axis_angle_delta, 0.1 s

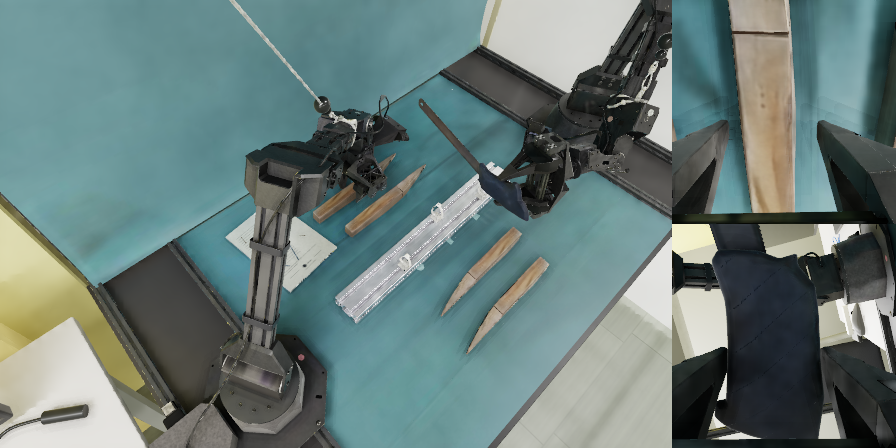R -47 -29 207, 39 92 -4, -25 7 -97, 47. L 227 64 21, 0 1 -100, -100 -1 0, 46. Camera -211 496 792, 42 -37 -83, -66 -75 0

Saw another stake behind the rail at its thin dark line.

right position: 0.0 0.0 0.0; rotation: -0.38 -0.85 -0.36 0.1; gripper: 0.3
left position: 0.1 0.2 -0.3; rotation: 0.63 0.66 0.41 0.3; gripper: 4.7
